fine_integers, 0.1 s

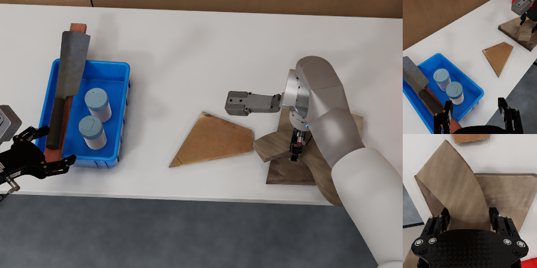R 598 -187 72, 9 -8 -99, 98 -16 11, 57. L 501 270 213, 62 -58 -53, -68 -73 0, 72. Camera 115 -13 1123, 42 2 -91, 5 -100 0
59774,-18708,7233,23030,19538,326,5714,50102,26979,21264,23018,-9029,12788,7159

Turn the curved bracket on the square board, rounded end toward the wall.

59394,-19435,7245,20562,22088,464,3578,50077,26970,21249,23019,-9017,12781,7202
